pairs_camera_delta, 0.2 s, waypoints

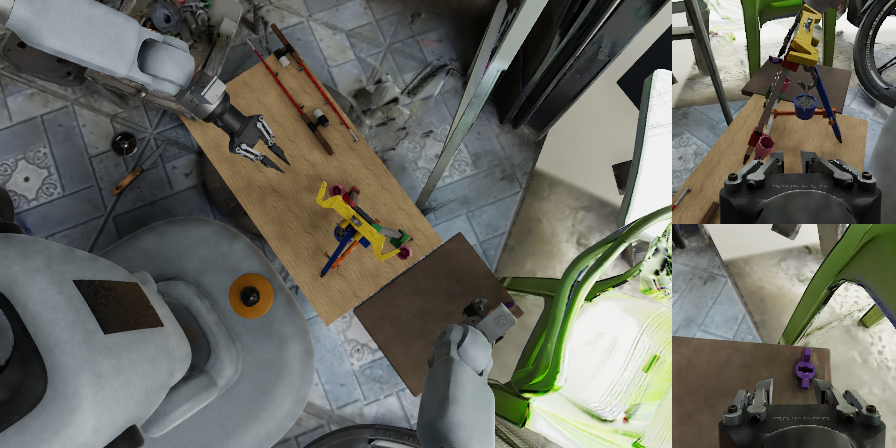R 344 190 1198, 42 -12 90, 64 74 -20, 44. L -108 -119 1113, 65 56 52, -55 81 -18, 19. Camera 1424, 0 -21 -98

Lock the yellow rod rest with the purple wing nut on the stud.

R: position x=+16 y=+7 z=+15 rotation rx=+1.5 ry=+0.0 rz=+4.1 grip=+2 | L: position x=+1 y=+0 z=+0 grip=+1
